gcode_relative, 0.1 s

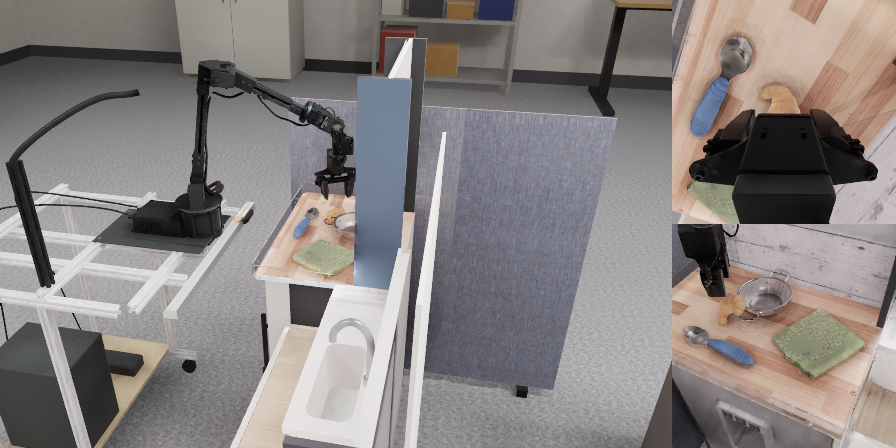R 291 108 77, 1 1 -100, 87 49 1, 49. Camera 567 -1086 660, -20 86 -48, 97 23 0

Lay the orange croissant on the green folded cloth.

G91 G1 X-0.3 Y-0.3 Z-0.3 A0.0 B0.0 C0.0 S49.7
